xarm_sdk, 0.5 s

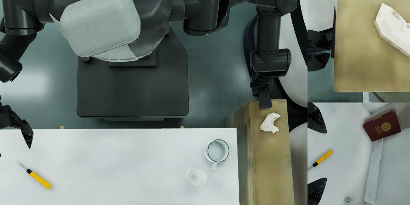R 373 -340 222, 77 22 -60, 27 -96 0, 92. L 123 565 -159, 20 19 -96, 1 -98 -19, 3. Camera 393 103 1426, -15 0 -99, 1 100 0
right.set_servo_cartesian([373.2, -340.4, 222.4, 180.0, -53.4, 15.7])
right.set_gripper_position(850)
left.set_servo_cartesian([123.4, 565.2, -159.4, -168.7, -11.4, -1.8])
left.set_gripper_position(30)

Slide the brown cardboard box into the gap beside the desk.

left.set_servo_cartesian([150.3, 566.5, -153.5, -168.4, -14.3, -2.4])
left.set_gripper_position(36)
